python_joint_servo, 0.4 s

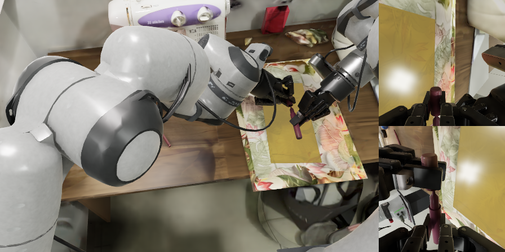R joints 2 27 -25 -122 40 94 -58, 397 -316 110, -37 72 -59, -2 -64 -77, 16. L joints -35 44 -12 -94 -72 148 20, 472 -313 106, -10 -75 -65, -1 -65 76, 16. Camera 2 5 873, 48 -2 -88, -9 -99 -3
right.servo_j([0.042, 0.473, -0.440, -2.121, 0.704, 1.634, -1.011])
right.gripper.move(0.016)
left.servo_j([-0.617, 0.763, -0.218, -1.645, -1.253, 2.580, 0.352])
left.gripper.move(0.016)

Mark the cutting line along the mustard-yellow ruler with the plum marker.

right.servo_j([0.041, 0.478, -0.438, -2.108, 0.705, 1.629, -1.005])
right.gripper.move(0.000)
left.servo_j([-0.619, 0.758, -0.225, -1.657, -1.264, 2.591, 0.360])
left.gripper.move(0.000)
